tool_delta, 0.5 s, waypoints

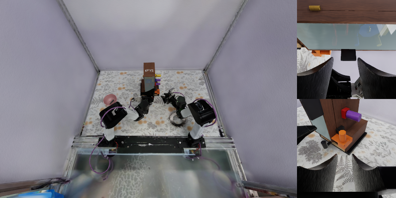R 112 857 544, -62 5 78, 78 1 62, 35. L 20 788 538, 16 0 99, -1 -100 0, 56. Camera 957, -2 86 51, 100 2 0

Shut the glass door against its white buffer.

R517499500501507498501 L491502479500496500501
